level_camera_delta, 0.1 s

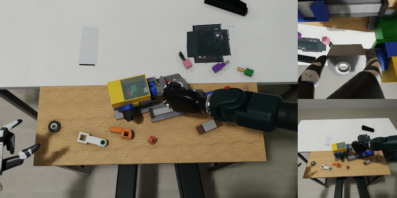R 82 886 291, -16 76 63, -98 -2 -22, 69, tips 11 53 189, 28 137 188, 7 87 132, -14 98 127, -34 112 121. L -309 789 148, 83 0 56, -47 -53 70, 67, tips 8 85 191, -3 153 195, 15 94 146, 37 102 140, 57 114 131. Camera 1017, 0 96 29, 100 0 0

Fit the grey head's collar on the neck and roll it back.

R494499497500499500455t500500500i500500500r500500500 L500500500500500500504t500501500i500500500
